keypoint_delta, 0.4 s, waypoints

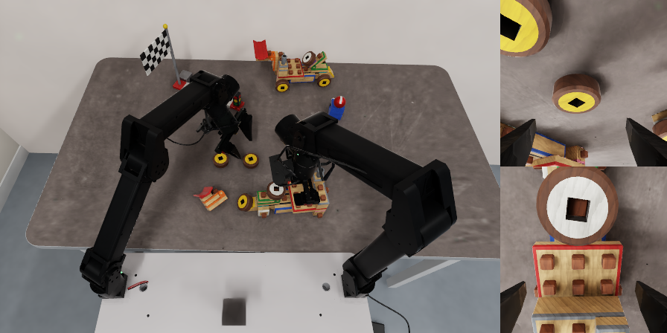R 140 729 383, 3 100 3, -9 -2 100, 87. L -12 771 538, 46 87 -19, 44 -3 90, 71. Camera 836, 1 86 52, 100 -1 0

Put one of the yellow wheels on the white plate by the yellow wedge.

R499502498499499492495502501 L503509499497504499495499490
